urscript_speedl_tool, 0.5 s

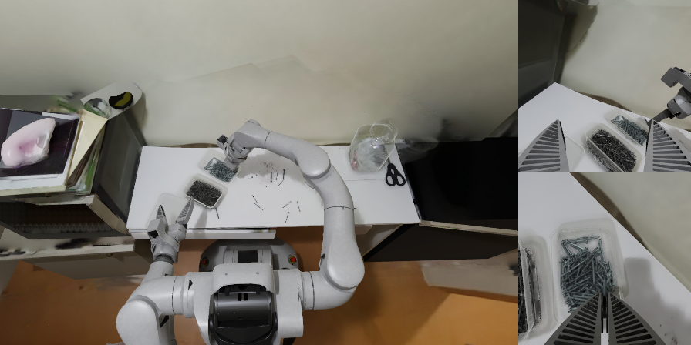R -108 1186 709, -17 94 29, 67 -11 74, 6. L -297 1054 457, -3 33 94, 94 -30 14, 119. Camera 1258, 1 87 49, 100 -1 0

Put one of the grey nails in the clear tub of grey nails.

speedl(in_tool([0.060, -0.045, 0.056, 0.00, -0.01, 0.00]), a=5) # right
rq_move(255) # right
speedl(in_tool([0.000, 0.000, 0.000, 0.00, 0.00, 0.00]), a=5) # left
rq_move(2) # left
